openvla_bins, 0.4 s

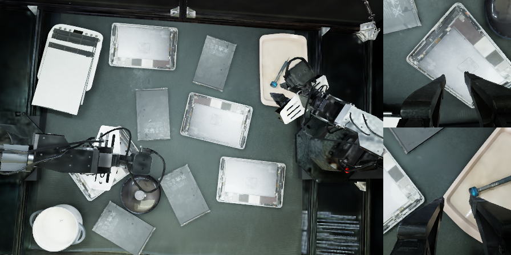R 244 -104 771, -41 -38 83, 77 -63 9, 31. L -219 76 748, -6 7 100, -12 99 -8, 24. Camera 840, 6 -7 -100

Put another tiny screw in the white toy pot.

128 128 128 128 128 128 127 150 101 136 129 126 105 100
